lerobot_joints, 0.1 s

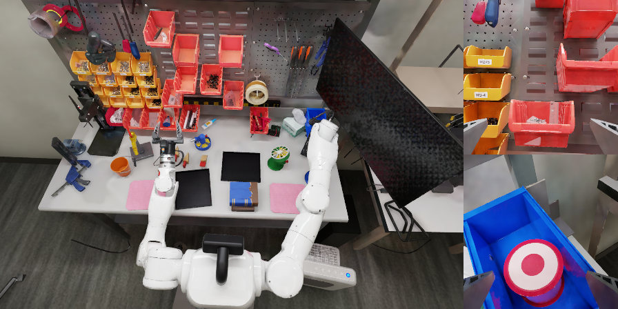R joints 9 -63 -1 -17 113 44 -25, 758 -460 182, 71 -26 -66, -45 -88 -15, 73. L joints 75 -64 -89 -100 -24 -3 10, 638 320 278, 91 6 42, 6 -100 1, 79. Camera -113 -34 1198, 54 3 -84, 7 -100 1
{"right_j1.pos": 9.3, "right_j2.pos": -62.8, "right_j3.pos": -1.1, "right_j4.pos": -17.1, "right_j5.pos": 113.2, "right_j6.pos": 44.2, "right_j7.pos": -24.7, "right_grip.pos": 92, "left_j1.pos": 75.3, "left_j2.pos": -64.1, "left_j3.pos": -88.6, "left_j4.pos": -99.8, "left_j5.pos": -24.2, "left_j6.pos": -2.9, "left_j7.pos": 9.7, "left_grip.pos": 100}

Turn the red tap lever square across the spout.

{"right_j1.pos": 9.2, "right_j2.pos": -62.6, "right_j3.pos": -1.0, "right_j4.pos": -17.6, "right_j5.pos": 113.4, "right_j6.pos": 44.1, "right_j7.pos": -24.8, "right_grip.pos": 91, "left_j1.pos": 75.3, "left_j2.pos": -64.1, "left_j3.pos": -88.6, "left_j4.pos": -99.8, "left_j5.pos": -24.2, "left_j6.pos": -2.9, "left_j7.pos": 9.7, "left_grip.pos": 97}
